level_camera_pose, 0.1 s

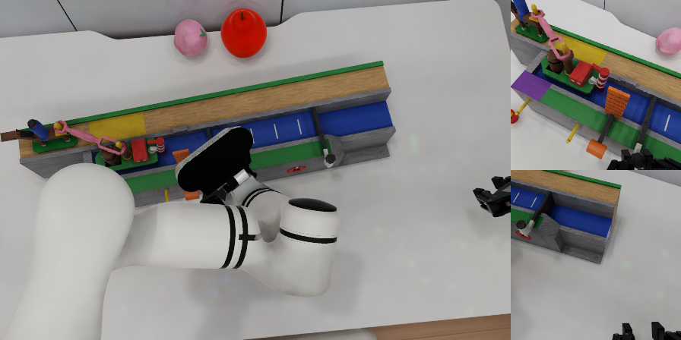R 346 760 168, -18 94 30, 85 0 52, 28. L -57 798 188, -33 87 38, 75 0 66, 16. Camera 932, 0 97 25, 100 0 0
R586690292482594530585500552028 L486699297467587538575500566016

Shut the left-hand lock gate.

L485700297467587537575500566028
